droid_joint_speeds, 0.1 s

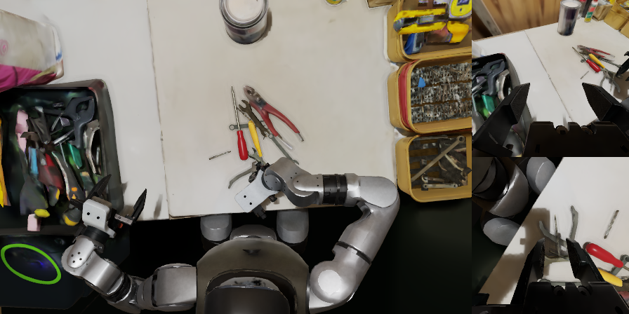R joints -68 -44 76 -32 16 43 57, 140 -8 53, -30 32 -90, 77 63 -3, 31. L joints 22 39 73 -48 -19 72 -80, 163 278 181, 75 -31 -59, -37 -93 3, 82. Camera 292 -7 874, -9 6 -99, 0 -100 -6

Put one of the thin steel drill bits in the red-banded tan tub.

[0.00, -0.02, -0.01, -0.02, 0.00, 0.01, 0.00, 0.62, 0.00, 0.00, 0.00, 0.00, 0.00, 0.00, 0.00, 0.00]
